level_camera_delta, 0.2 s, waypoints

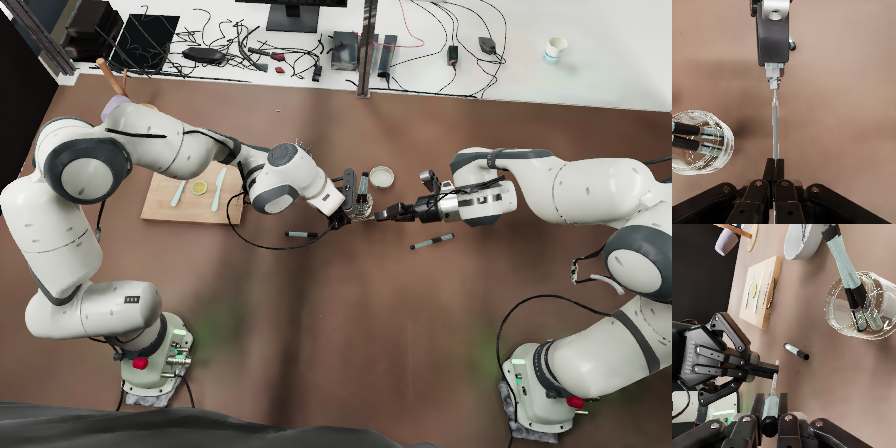R 134 1001 497, -89 45 6, 45 87 20, 14. L 38 1036 501, 45 89 -3, -7 0 -100, 3. Camera 1168, 1 90 43, 100 -1 0

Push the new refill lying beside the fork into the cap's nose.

R500500500500500500486 L509496500500500500497
